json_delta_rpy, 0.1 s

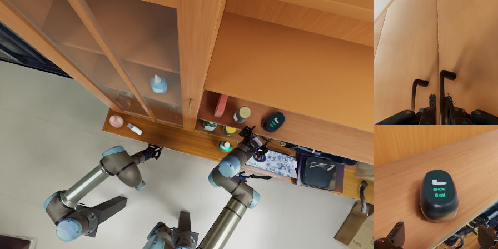R 672 -533 828, 62 -50 -60, -63 -78 0, 87. L 554 -14 191, 58 -62 -54, 73 68 0, 12. Camera 444 -223 1919, 18 4 -98, 22 -98 0

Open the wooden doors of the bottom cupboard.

{"right": {"grip": 1.00}, "left": {"position": {"x": -1.5, "y": 0.3, "z": -0.1}, "rotation": {"roll": 0.0, "pitch": 0.0, "yaw": -0.2}, "grip": 0.13}}
